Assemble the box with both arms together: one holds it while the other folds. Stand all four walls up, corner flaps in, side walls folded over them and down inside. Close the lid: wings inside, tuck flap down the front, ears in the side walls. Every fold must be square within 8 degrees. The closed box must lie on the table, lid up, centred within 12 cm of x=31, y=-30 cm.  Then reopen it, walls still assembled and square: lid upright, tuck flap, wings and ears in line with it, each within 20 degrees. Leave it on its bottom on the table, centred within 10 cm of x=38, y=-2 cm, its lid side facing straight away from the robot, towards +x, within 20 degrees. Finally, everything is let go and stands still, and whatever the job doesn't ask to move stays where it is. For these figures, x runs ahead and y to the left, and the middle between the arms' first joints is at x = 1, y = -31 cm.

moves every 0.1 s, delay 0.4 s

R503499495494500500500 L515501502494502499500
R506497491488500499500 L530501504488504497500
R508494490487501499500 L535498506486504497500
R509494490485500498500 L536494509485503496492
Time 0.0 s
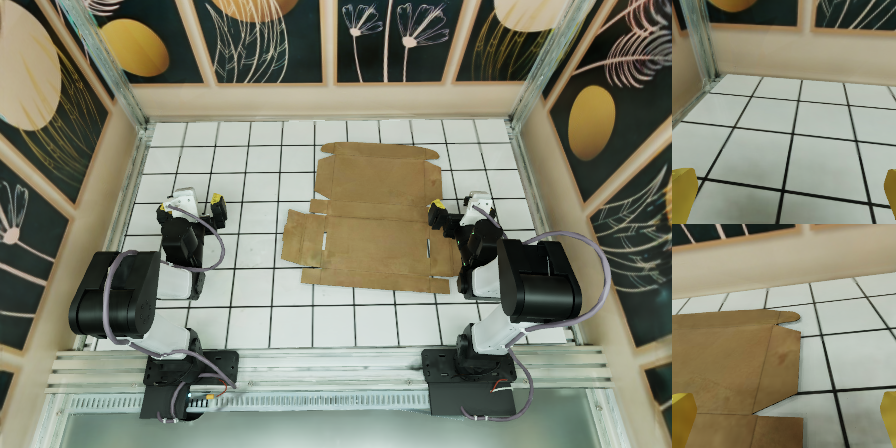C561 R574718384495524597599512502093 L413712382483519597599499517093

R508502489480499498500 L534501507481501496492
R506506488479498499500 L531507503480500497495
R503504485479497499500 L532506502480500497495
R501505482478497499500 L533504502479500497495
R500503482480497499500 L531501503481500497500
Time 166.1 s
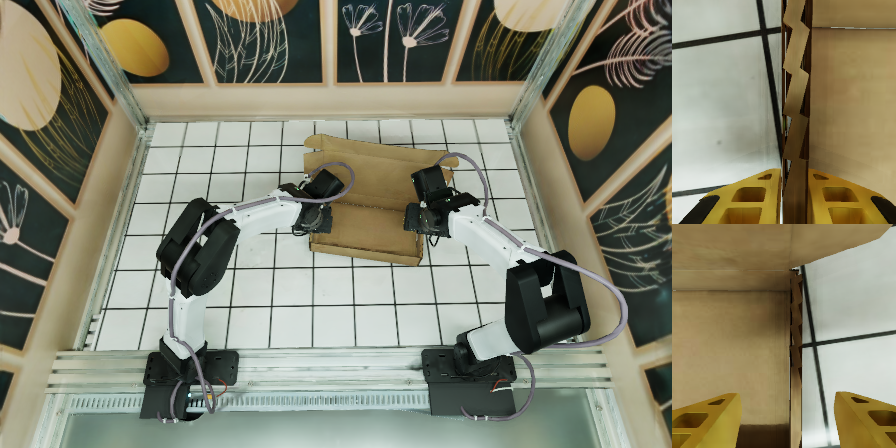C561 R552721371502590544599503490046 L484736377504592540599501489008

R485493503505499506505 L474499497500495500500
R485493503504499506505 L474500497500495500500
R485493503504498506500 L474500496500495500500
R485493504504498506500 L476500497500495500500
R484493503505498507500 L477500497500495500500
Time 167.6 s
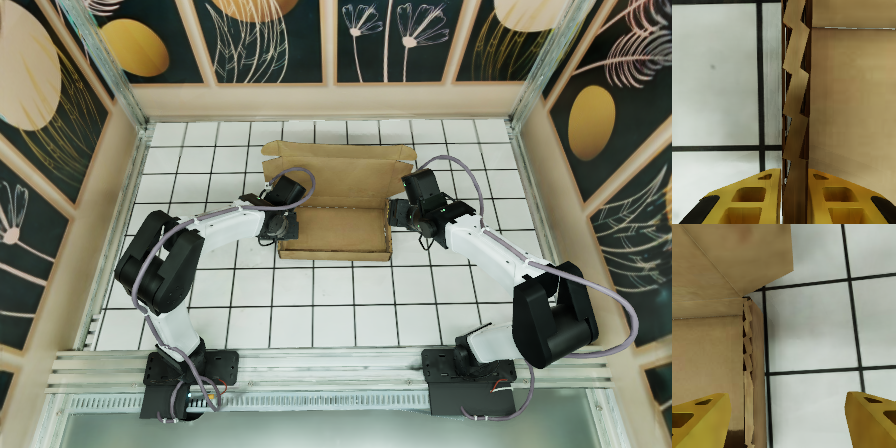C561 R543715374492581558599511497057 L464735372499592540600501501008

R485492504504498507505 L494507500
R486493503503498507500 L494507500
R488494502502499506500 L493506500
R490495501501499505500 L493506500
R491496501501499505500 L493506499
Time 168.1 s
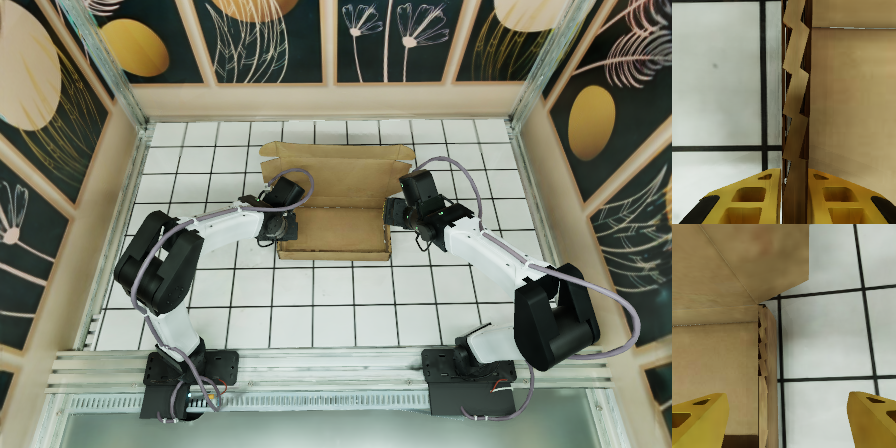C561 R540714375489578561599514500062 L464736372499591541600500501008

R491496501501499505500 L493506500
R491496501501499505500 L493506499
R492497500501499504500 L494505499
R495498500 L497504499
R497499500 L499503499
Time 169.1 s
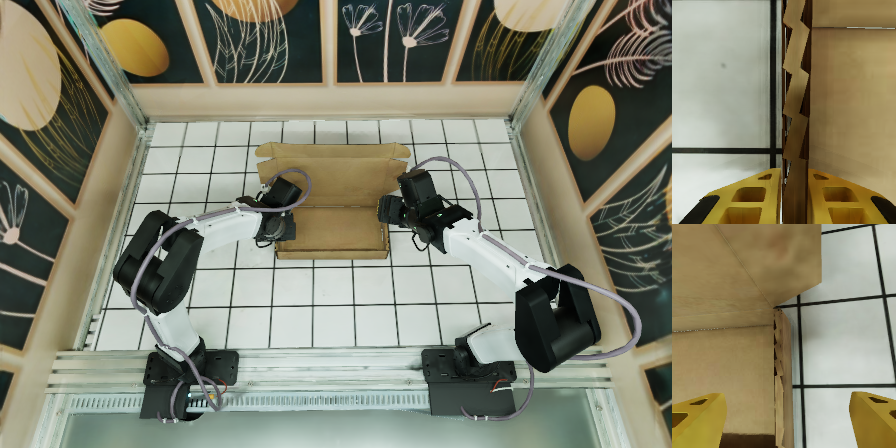C561 R537712375484576563598520501062 L463736373499591541600500503008

L500503499
L500502499
L500502499
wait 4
L500499500
L500499501
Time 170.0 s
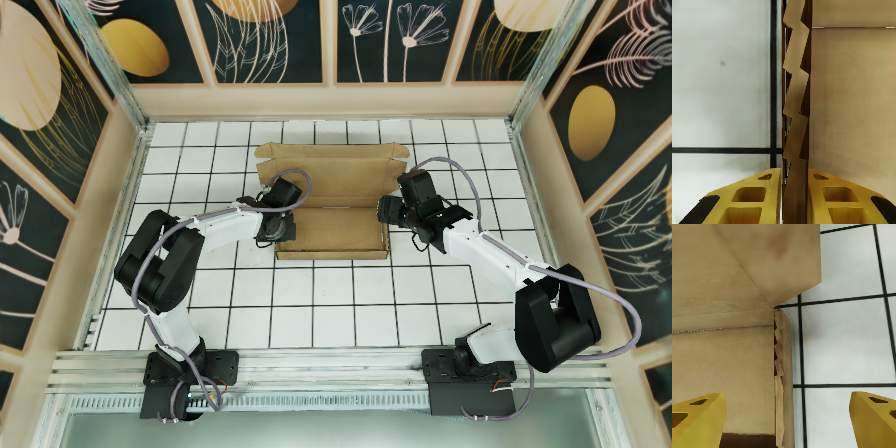C561 R537712375484576563598520501062 L463737372498592540600500503008

L500499501499500500506
L500499501499500500506
L500498501500500500505
L500498501
L500498501
L500498501
L500498501500500500511
L501498501500500500511
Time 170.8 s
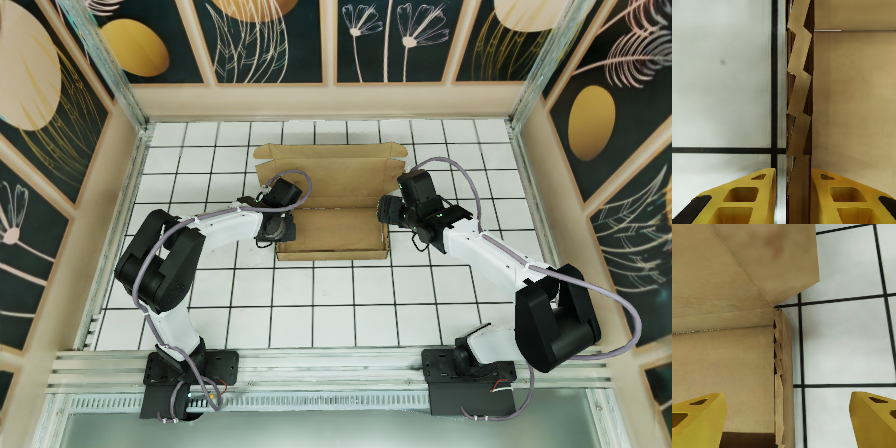C561 R537712375484576563598520501062 L462737372498592540600501503013

L501498501500500500506
L501498501
hold
hold
R502498502503496500500 L500488499499500500510
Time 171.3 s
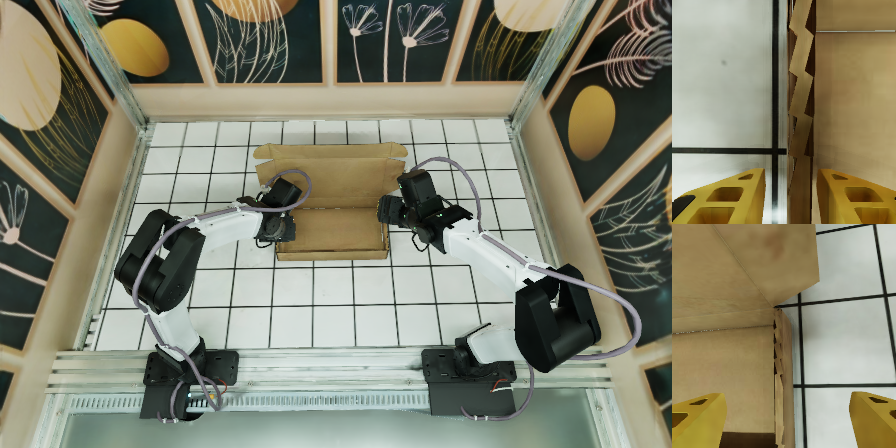C561 R537712375484576563598520501062 L462737373498592540600501503024

R503496504506492500500 L500476500500500500510
R503493506508489500500 L500462500500500500515
R503488509510488500500 L500453499501500499510
R501486510510489501500 L499456497501500499505
R500486510511488501506 L497463497506506497505
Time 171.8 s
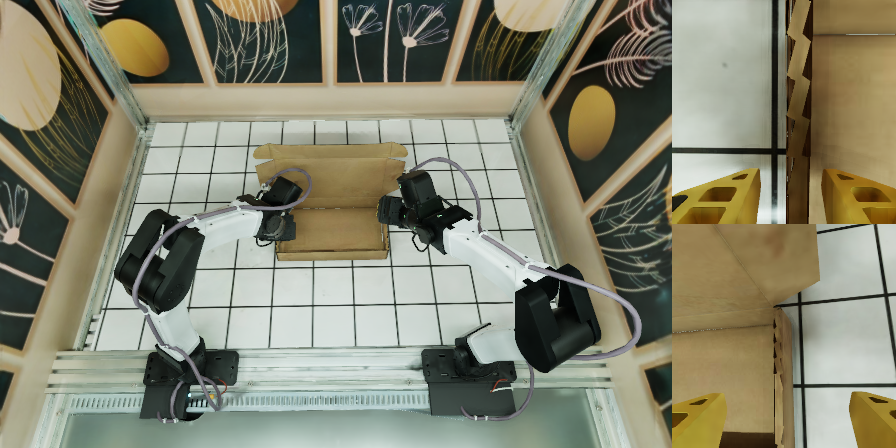C561 R537713374482576563598520505062 L463734373497592539600501503036

R500487510511487501506 L496472497510511496505
R501486510512485500505 L495475498513515494507
R501485511513484500500 L497477502516518492505
R500483511514484501500 L500477508519520491507
R499483510515483501500 L502476512521521490505
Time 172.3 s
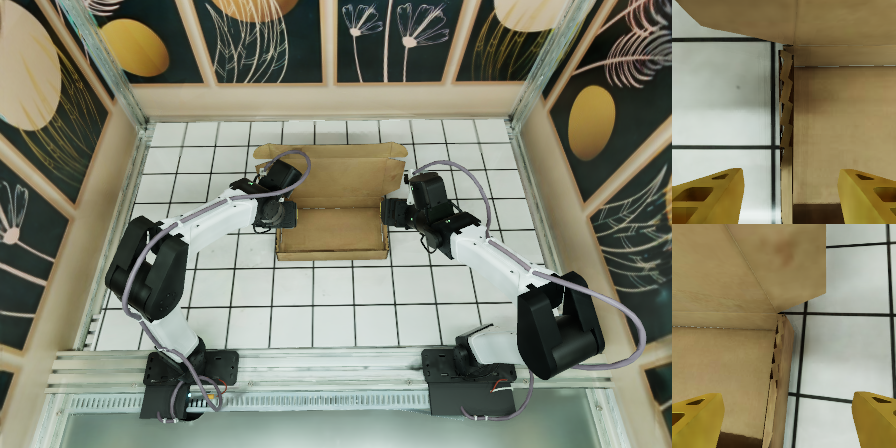C561 R538712376474571566597519517067 L463722374500590543600500500048

R498482510515483501500 L502475514522522490507
R498482510515483501500 L502473515523523489505
R498481510515483501506 L502472515524524489507
R498482509515483501506 L503472515524524489505
R498485509514482501505 L504471514525525489507
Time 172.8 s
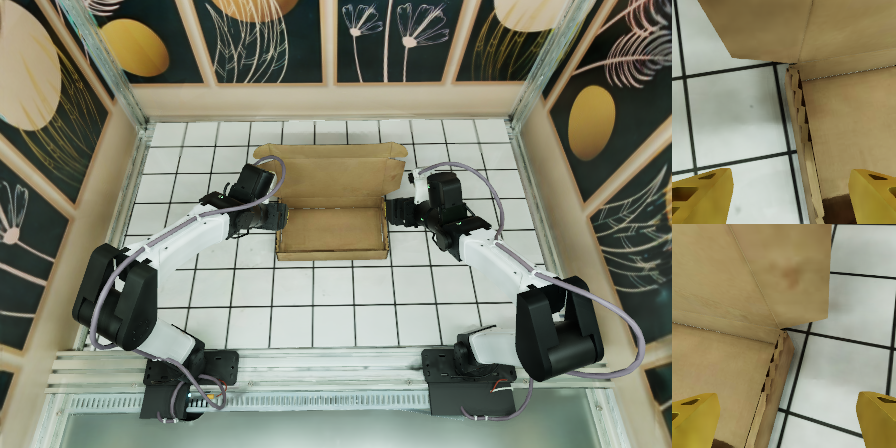C561 R541710380462563568592516535069 L457716375517581556598494479060

R498487508514482500500 L505470513526525489505
R498489508514482500500 L505469512526526489507
R498492508513482500500 L505467511527526489505
R499493507512482500505 L505466510528526489507
R499493507512482500505 L505469508527527490505
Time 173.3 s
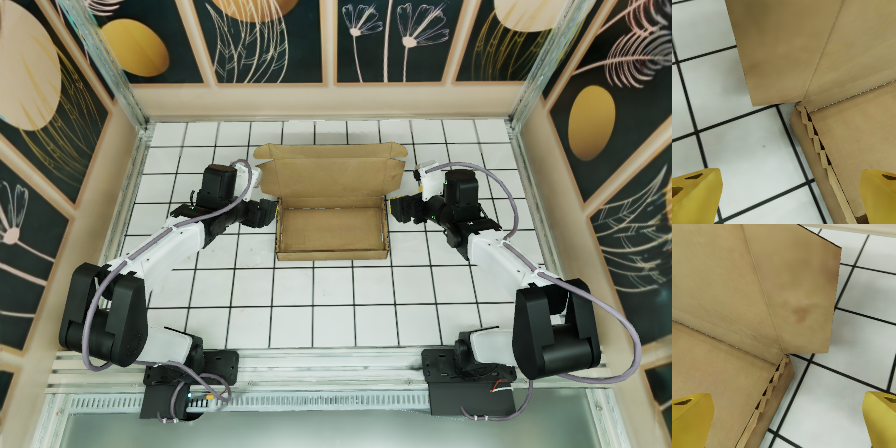C561 R542705382451552570585511551076 L452712380534569564591491460070

R496492511510485500506 L510477509521522492507
R494492516508489501500 L514485510515518495505
R493489520506492501507 L517488511511514496506
R495486522506494501505 L514484514511510497500
R496485521506495501500 L513480515511508497500
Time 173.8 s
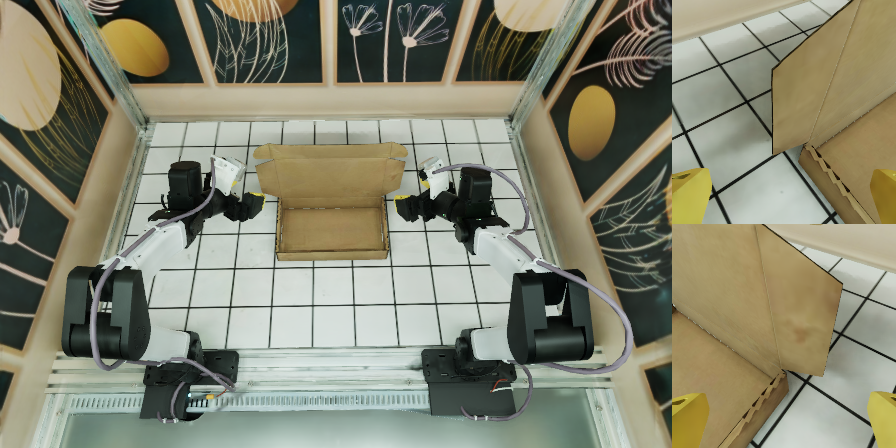C561 R542706385439545565575505566082 L448706386556548567579493439082

R497488516505496501500 L511480511511507497500
R498491514505496501505 L510482510509506498505
R498491515504496500505 L510484510509506498505
R498490517504497500500 L510484511508506498500
R498490518504497500500 L509486511508506498500
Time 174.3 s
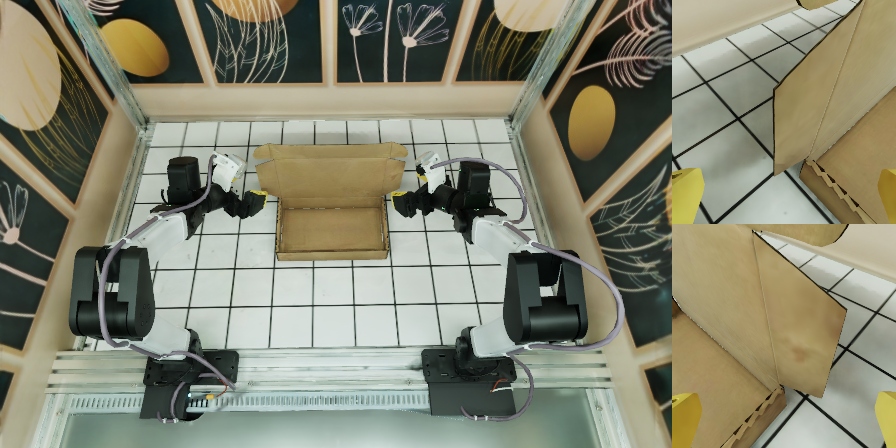C561 R541705389436544563572505570089 L450706390561546565575494434088

R498492513503497501500 L509486508507506498500
R498494510503497501500 L509486505507505498500
R499494508503497501500 L509486502507505498500
R499493508503497501500 L508487502507505498500
R499493508503498501500 L508487501507505497500
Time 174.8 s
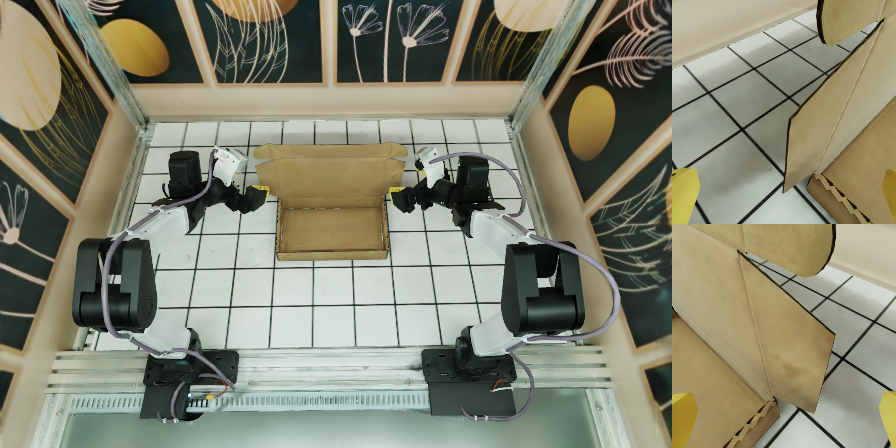C561 R540704392435543563571504570092 L450706393562545564574495433092

R499493508503498500500 L508487501507505497500
R500493507503498500500 L507489502506504498500
R501494505 L505492501504503499500
R501498502 L504495500503502499500
L503497500
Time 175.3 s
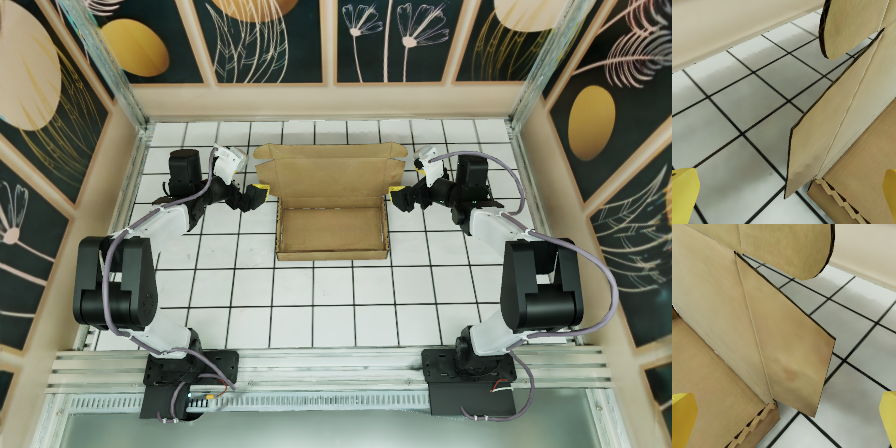C561 R540704393434543562570504571092 L451704393563543564573495432092

L502499500
hold
L500502499
L499503499
L499503499
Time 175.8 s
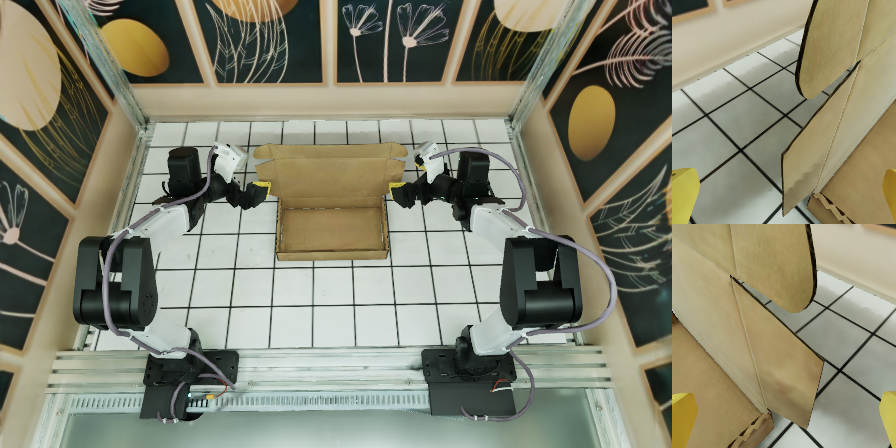C561 R540702394433541562569502572092 L452702394566539564571498429092

L499503499
L499502499
L499503499
L499503499
L499502499
R495501504 L506503502498499500500
R489501508499499500500 L512503504
R479500508 L522502504
R471496505 L526500506499497501500
R473495500 L521496505500496500500
R482495499500504500500 L514494505501495500500
R494496496500506500500 L503493501502494500500
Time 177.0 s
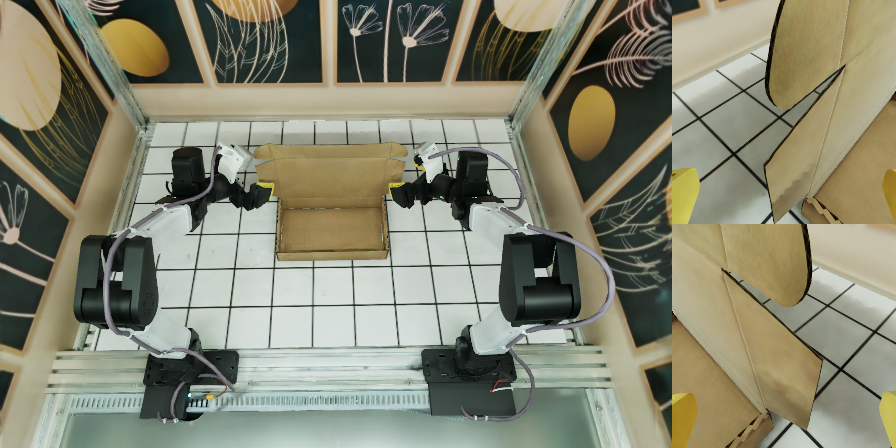C561 R536704395432542560567503574092 L458704392567541561569496427092

R501496491500506500500 L498494496502494500500
R502496485500506500492 L496494489502494500492
R502495481501506500492 L496493484501494499492
R501493483501505500495 L497489487502494499500
R500494486501506500491 L499489491503493499492
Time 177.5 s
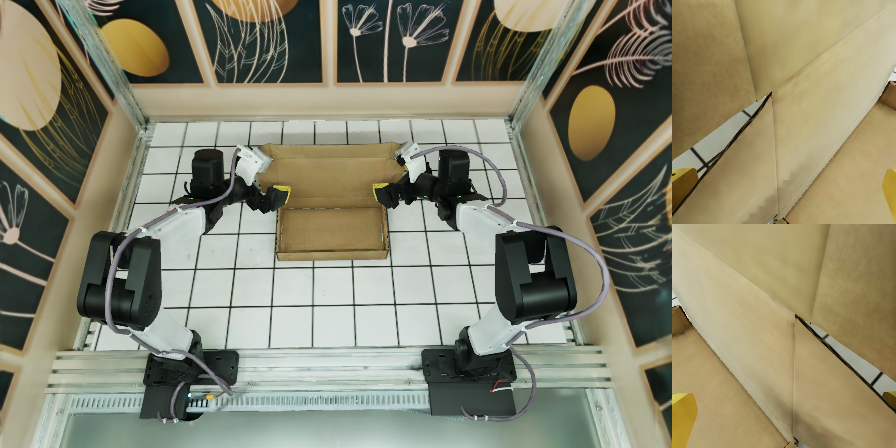C561 R530704393432542559567503575091 L464704391567542562569496428090

R499495489501508500492 L499491493503492500492
R499497488501509500500 L500493493502491500500
R499496490501508500500 L498492495502491499500
R500495492501511500491 L498491496502489499491
R500494493501513500491 L498492497503487499491
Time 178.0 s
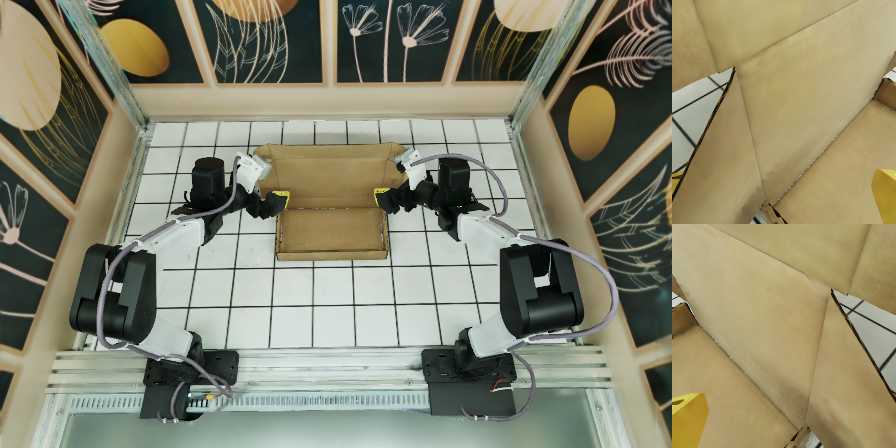C561 R529703389433542561569503573077 L465704386565542563571496430077

R500495493501513500495 L498491497503487500500
R503495496501511501500 L496491500503490499500
R507495499501509501500 L493491503503491499500
R507496500501507501500 L492491503503493499500
R506495498502505501500 L493492502502494499500
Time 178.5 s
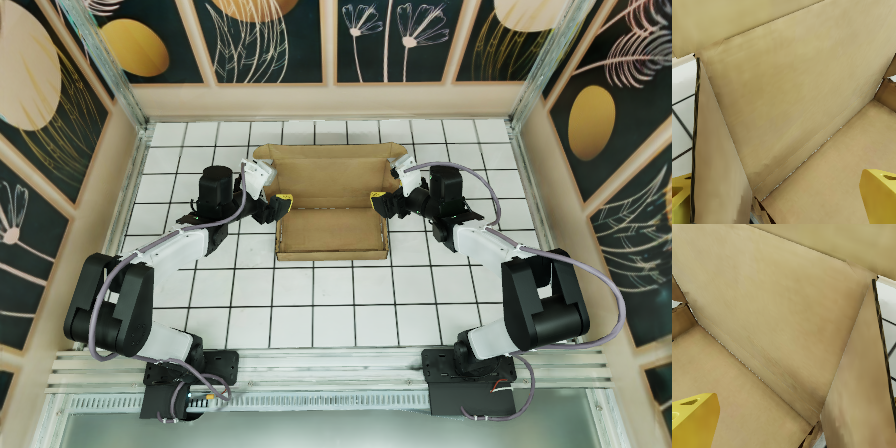C561 R526704385438543566574502567069 L467704383559543568576497435068

R505495498502505500500 L494492501502496499500
R503495498502503500500 L495492501502496499500
R501496499 L496493500502497499500
L497496500502498499500
L498499500
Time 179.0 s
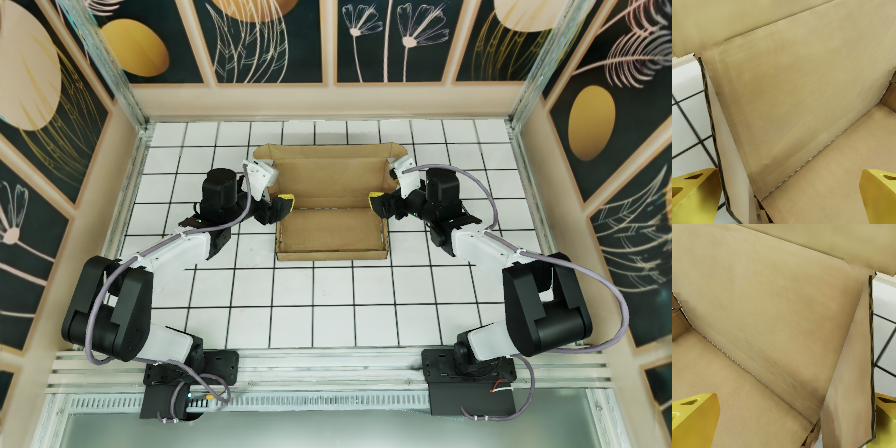C561 R528703385442543569577502564069 L466703384557543571579497438068

L500500501
L500499501
hold
hold
hold
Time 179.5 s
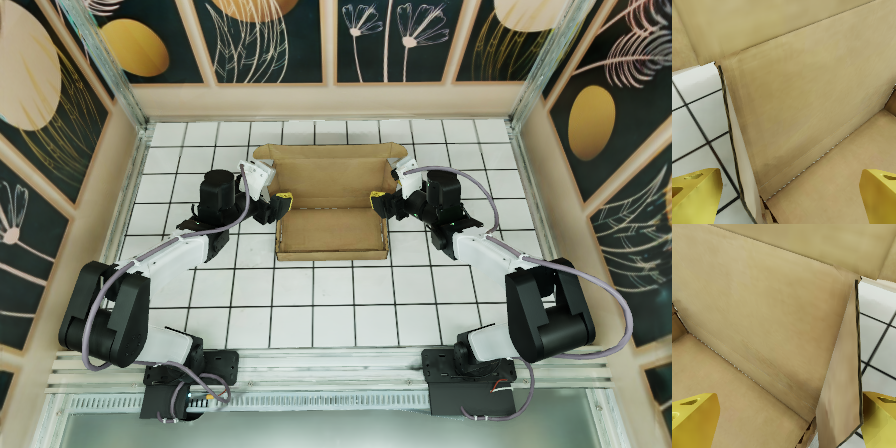C561 R528702385443542570578502562069 L466702384555541573580497440068

R500499500498503499492 L499499501497496502492
R499498501496507497492 L499498501495493503492
R500497502493510495487 L499497501493490505488
R501496503492512494491 L498493502492489505491
R504494506491514495489 L496491504492487505489
R506494505491515495493 L495493504491487505494
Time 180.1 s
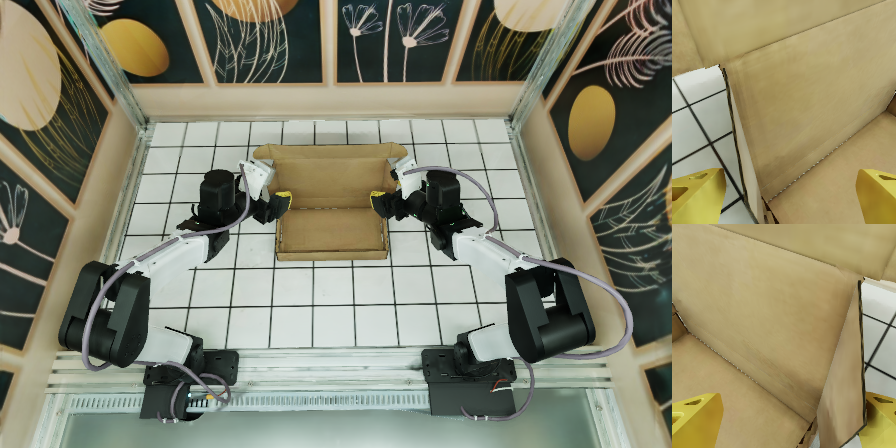C561 R527703384445543571579501561060 L466703383552543574582498443059

R508496505490515495490 L494496502490486506491
R508497504490515494493 L494497501490486506494
R508497504490515494492 L495499501489486506492
R507499503489515494495 L494501501489486506495
R508502503488515494493 L494503501488486506492
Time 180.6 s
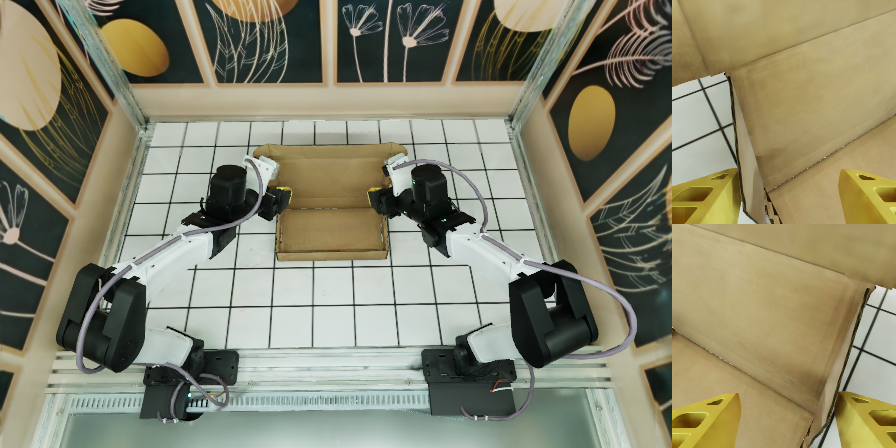C561 R526701385456551573586501551044 L466700384541550576588498453044

R508505503487515494495 L494507501487486506495
R508511503486515494494 L494511500485486506494
R509514502485515494500 L493512500485486506500
R509514502485515494494 L493511499485486506494
R509512502486515494495 L493511499486486506500
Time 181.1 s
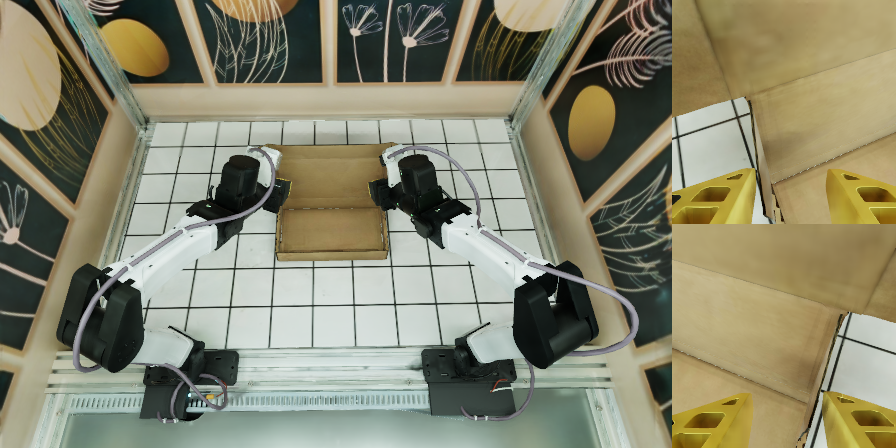C561 R526696386469558575593502538032 L466697385528557577594498467031

R509511501486515494494 L493511498486486506495
R509511500486515494500 L493512497486486506500
R509512500486515494495 L492511497486486506495
R509513499486515494500 L492511496485486505500
R509513498488511494500 L492511495488490505500
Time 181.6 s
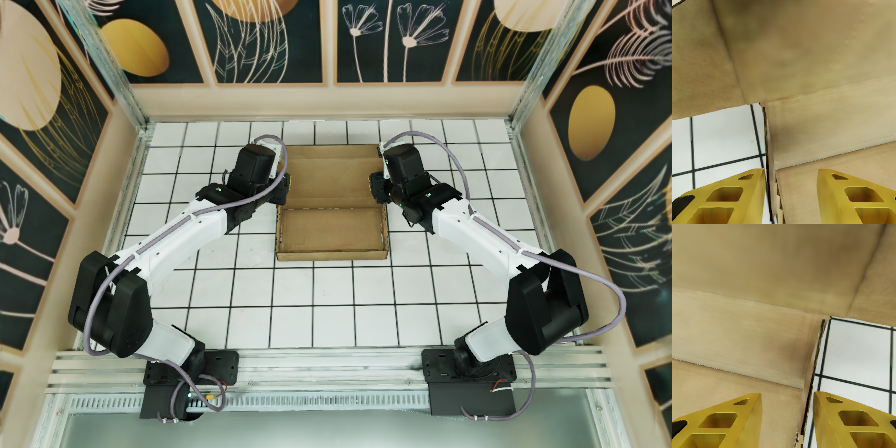C561 R527697387481567572597503523023 L465697387515566573598497482023

R509513497490508495500 L493511494490494505500
R509512497492505495500 L493512493492497505500
R507510498494504495500 L495509495494498505500
R506508500495503495500 L497507497495498505500
R505508501496502496500 L497507498495498505500
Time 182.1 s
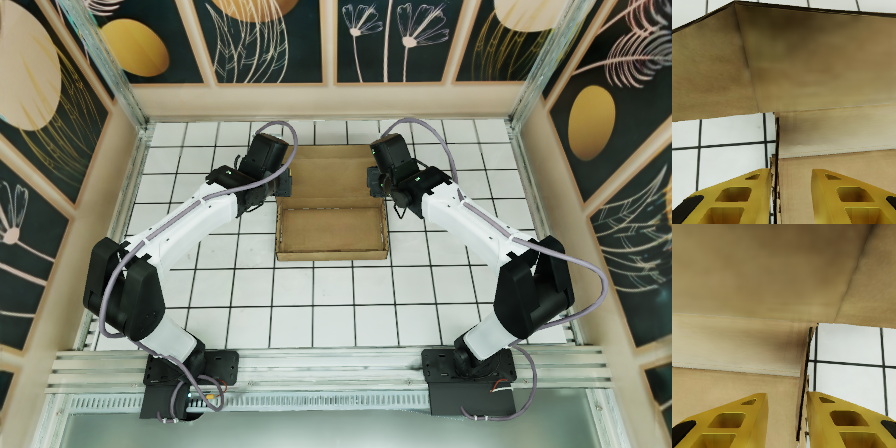C561 R527697387491574566599503510019 L465697387506573568600496495018

R504507500496502496500 L498506498496499504500
R504505499497501497500 L497505497497500503500
R503502499 L498503497
hold
hold
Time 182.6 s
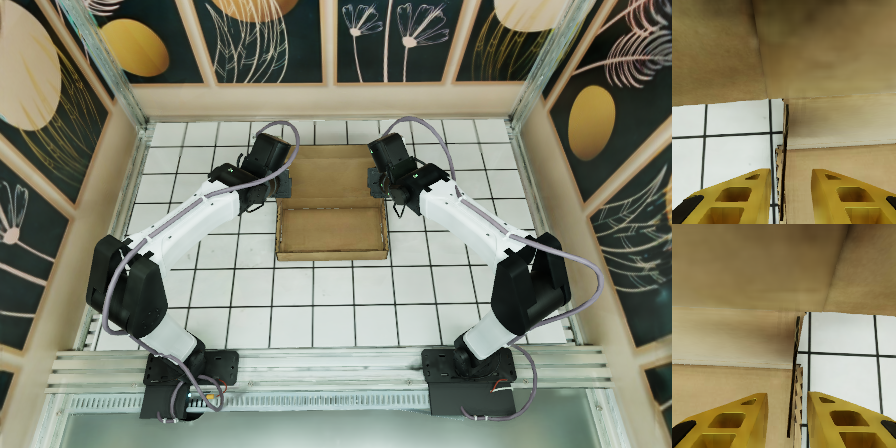C561 R528699387495577564600501508019 L464699387503576565600499497018

hold
L501499501
hold
hold
hold
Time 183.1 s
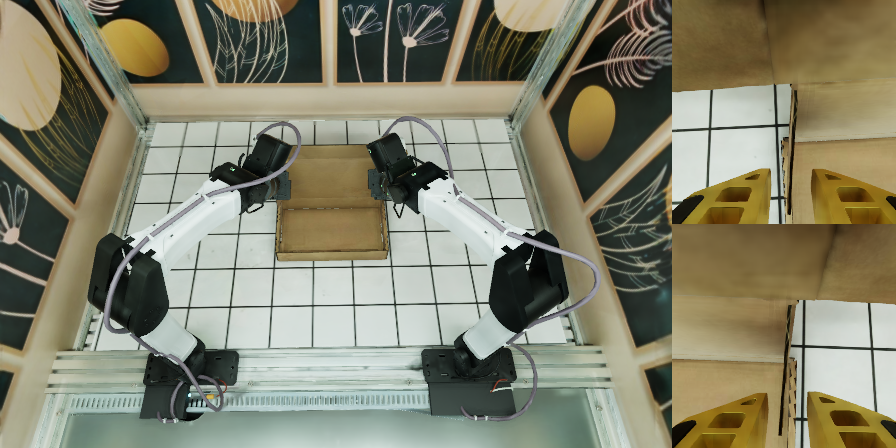C561 R529700386497578562600499507019 L463700386501577563600500497018

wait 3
R498499502500506500490 L501499502500494500490
R498500504499512500490 L501499503499488500490
R498500503498511500487 L500500502498488500487
R500504499498507500492 L496503499498491500493
R501506496497503500500 L495505496497495500500
R499506496 L497505495497497500500
R499506496 L497504495497497500500
R498506496 L497504495498498500499
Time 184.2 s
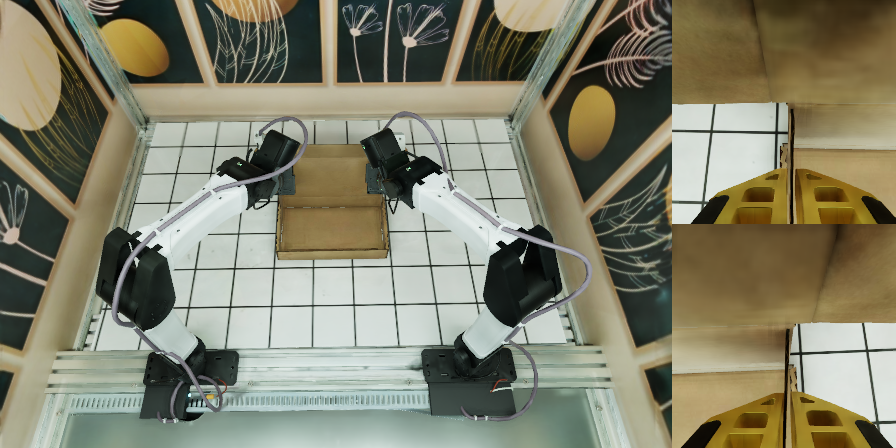C561 R529698389502578563600499498001 L464698388496577564600501505001

R499506494500501500500 L497505494500498500499
R499507492501501500500 L497506492502499500499
R499508488506500500500 L497507487506499500499
R500510483511499500500 L498508483511500501499
R501512478515498500500 L498511478516500501499
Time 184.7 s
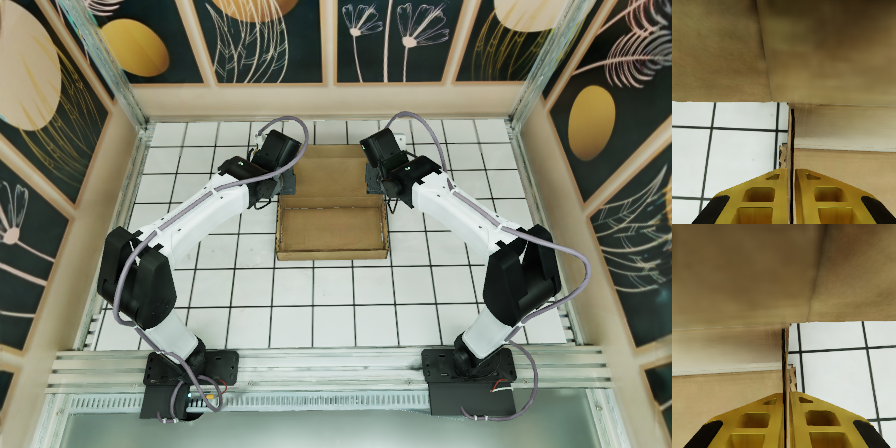C561 R529698388503578563600499497001 L464698387495577564600500507001

R500514477518498500500 L497512478518500501499
R500516477520499500500 L497515478521500501499
R500517478521499500500 L497516479522501501499
R500519479522498499500 L497518480522501501499
R501518482520498499500 L497517482520501501499
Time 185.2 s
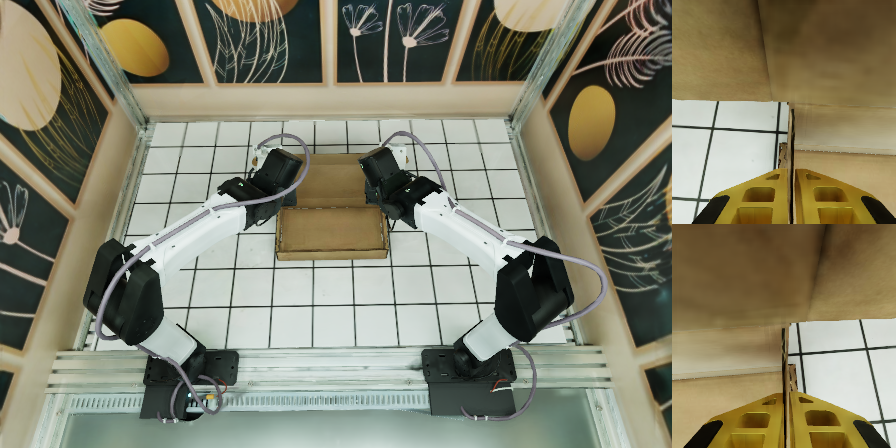C561 R529700382503565576600501495001 L464700381494564577600499508001

R501515487514498498500 L497514488515500501499
R501514489512498498500 L497513490512501501499
R501513489510497497500 L497512490510501502499
R500514489510497497500 L497512490510501502499
R500513491509497497500 L497511492509501502499
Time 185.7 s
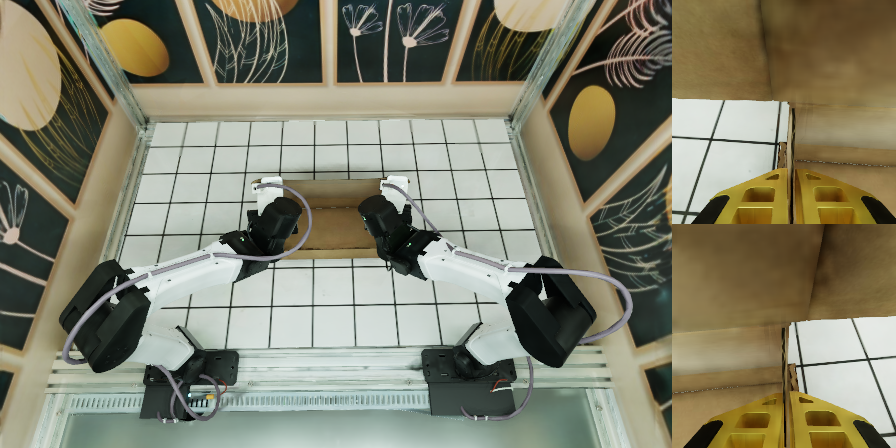C561 R529705375504542591600504494001 L465704374493541591600497509001

R500512492508497497500 L497511493509501502499
R500512492508497497500 L497511493509501502499
R500512491508497497500 L496511492509502502499
R500511492506497497500 L496509493507502502499
R500508493503496496500 L496507494504502502499
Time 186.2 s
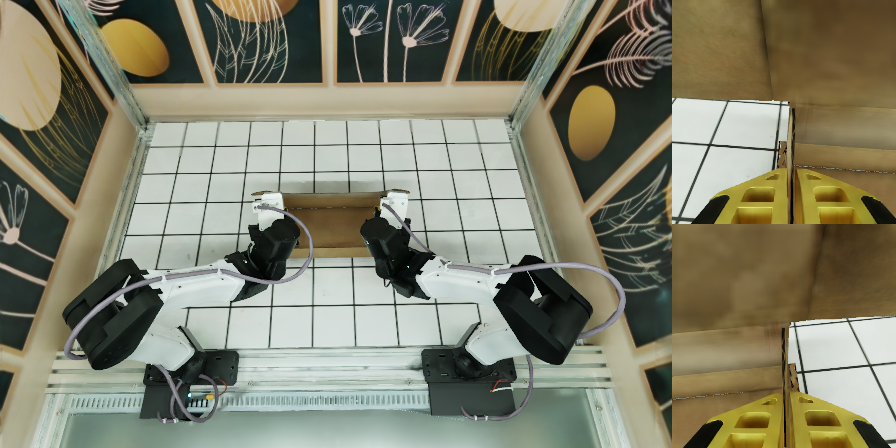C561 R529707373504531595600505494001 L465707372493531595600496509001

R500507495501496496500 L497505495502502502499
R501506495500496496500 L497505496
R501506495500497496500 L497504496
R500506495500497496500 L497504496
R500505496499497497500 L497504496
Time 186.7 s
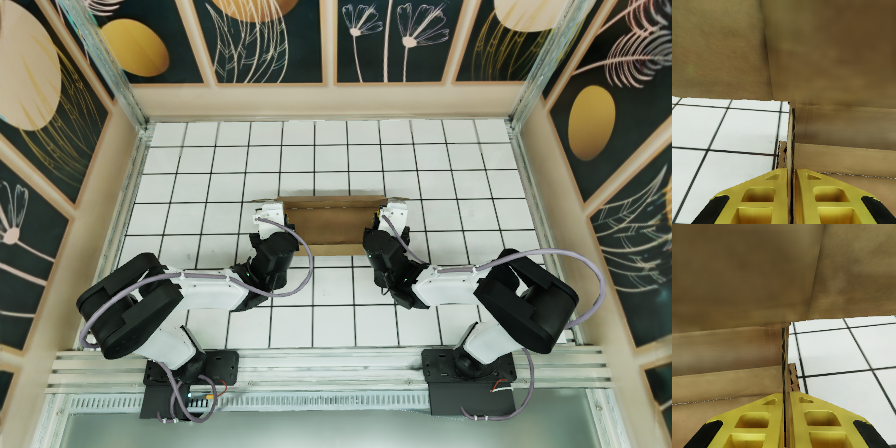C561 R529709372504524597600505494001 L465709371493524597600496508001

R500505498499498498500 L498503498
R501505499 L498503498
R501504499 L499503499
R501504499 L499503499
R501504500 L499503499
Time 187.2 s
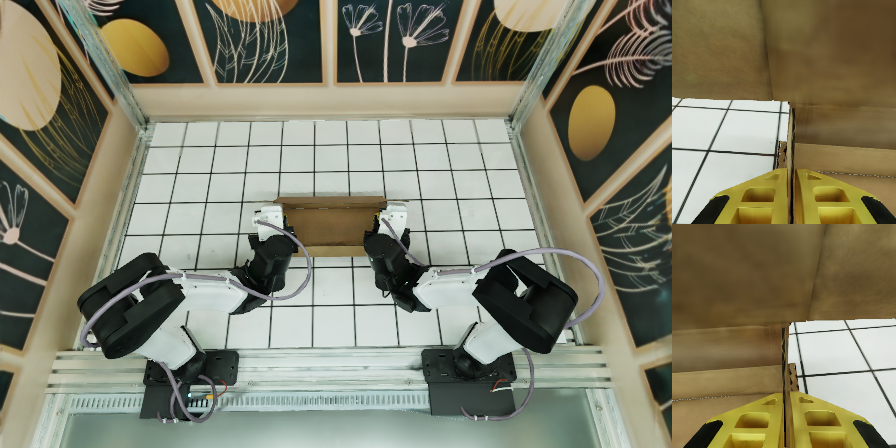C561 R529709371503523597600504496001 L464709370494522597600496507001

R501504500 L499503499
R501504500 L499503499
R501503499 L499502499
R500503499 L499502499
R500503499 L499502499
R501503499 L499502499
R501503499 L499502499
R500504497500500499500 L499503498500499501499
R500504495501499499500 L499503496501499501499
R502504494503500499500 L499503494503499501499
R501504493503500499500 L499503494504499501499
R501503495503501499518 L499502497503499501517
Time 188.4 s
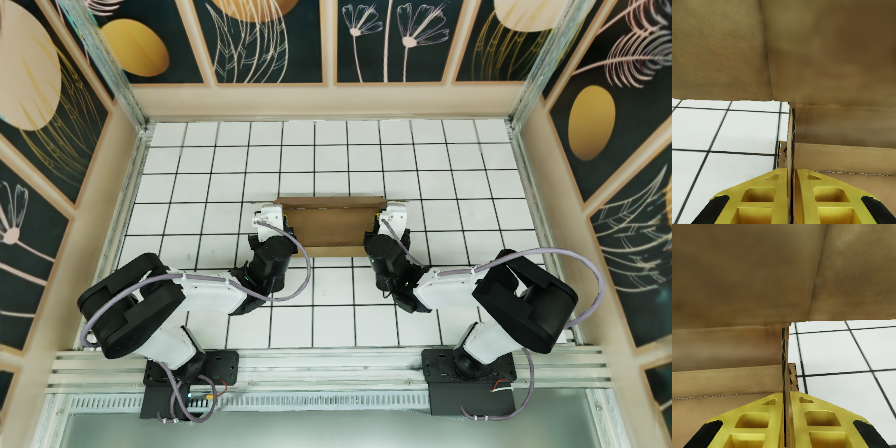C561 R529709371502523597600503497001 L464709369495522597600497506001

R501502497502501500518 L499501499502499501517
R500497500502502501513 L500497502502499500512
R498486503505502505500 L502490504504499498500
R496482504506502506500 L503489504504499497500
R496481504506502507500 L503489504504499497500
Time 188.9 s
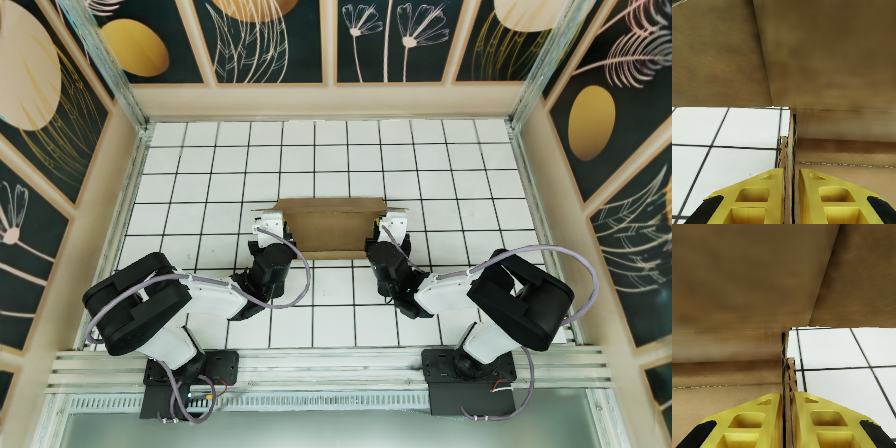C561 R530714368501524597600498499018 L463713367494522597600499506017

R496482504506503507500 L503489504504499496500
R497482504506503507500 L503490503503500496500
R498483504506503506500 L503491503503500497500
R499485504505503505500 L503493503
R500490503503502504500 L503494502
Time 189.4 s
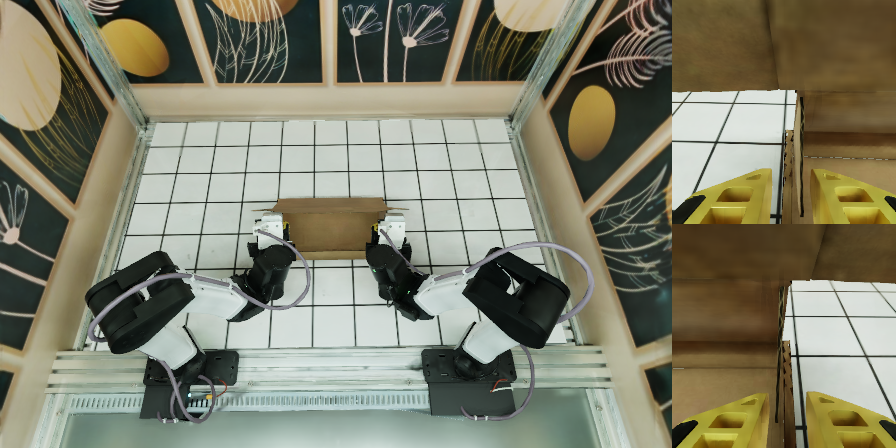C561 R529715367501525597600496500018 L463712367494521598600500507017

R500494501 L502496502
R501498500 L502498501
hold
hold
hold
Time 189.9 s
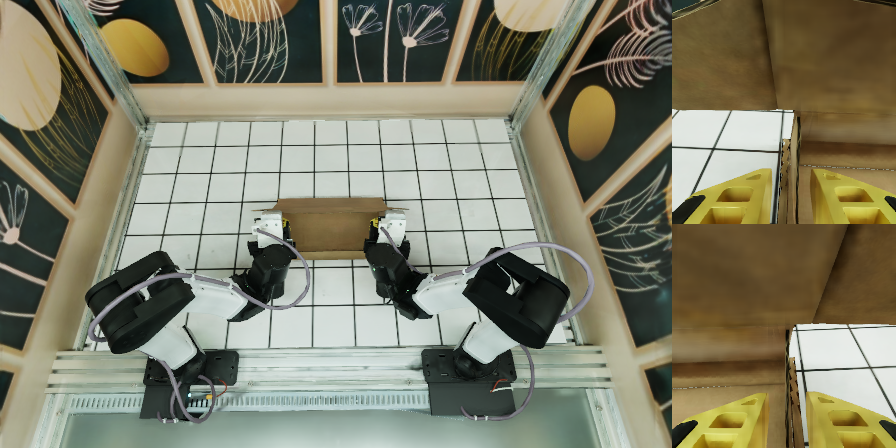C561 R529711369502520598600501498018 L464710368494518598600498507017

hold
hold
hold
hold
R500505490498498497510 L501504489498503502511
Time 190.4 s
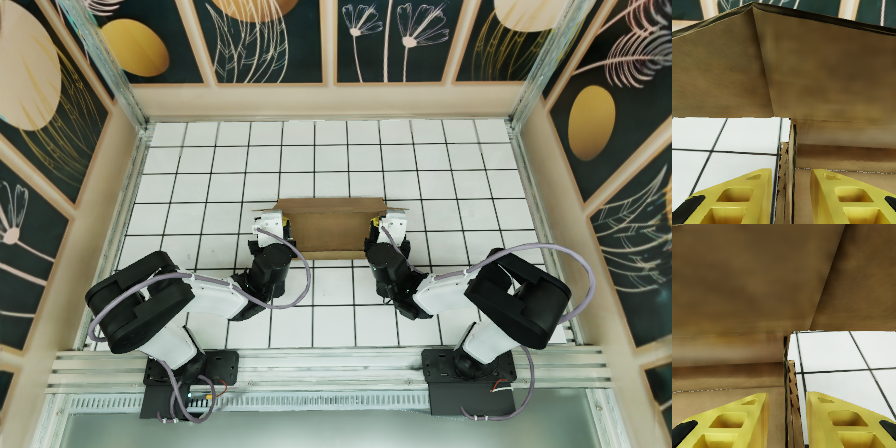C561 R529710369502520598600502498018 L464710368494518598600497507017

R500509479497496495510 L501508478497505504511
R502500467494493493518 L498498466494507506517
R509495459491492489513 L490489458491508509512
R519494470490492486514 L480487469491507511513
R527505483490493481508 L471500481490507515508
R528518493489491476511 L469515490488508521511
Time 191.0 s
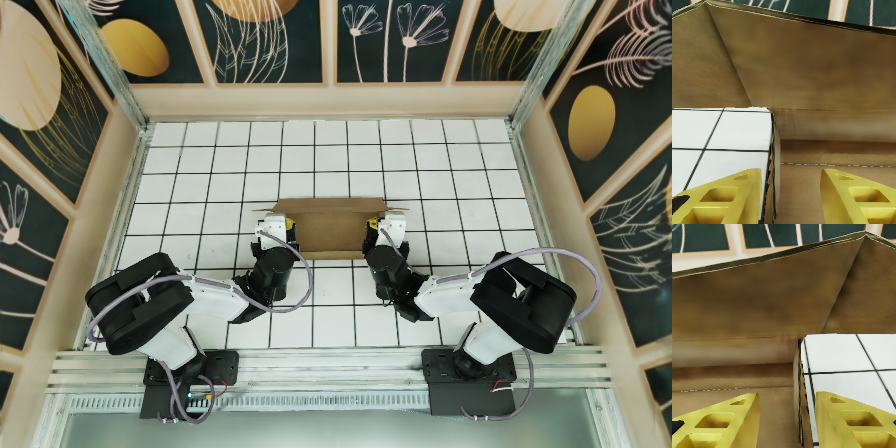C561 R526708364497520598600503503033 L467710363499519598600499501033

R525522496488488474507 L471518493488511522508
R521517502490482473516 L473514500489516523516
R518513509491478472513 L476510507491521525512
R508510514492474471511 L486508512491524527510
R494505515493470471505 L500504513492528526505
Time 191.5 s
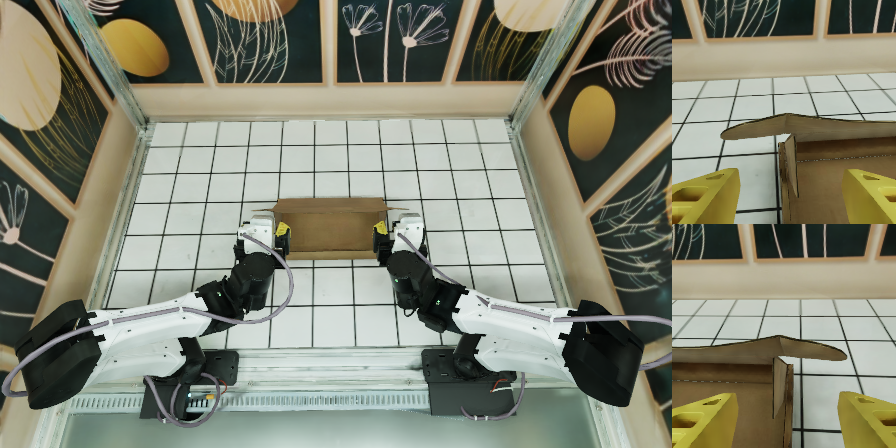C561 R535697358491522597600498509053 L460697357506521598600504493053

R480499511495467474500 L514499509494531523500
R474496508497467476500 L520495506496531521500
R476504502497474482500 L519500500496525515500
R480508498497481488500 L515504496497518509500
R486509497497487493500 L510505494497511504500
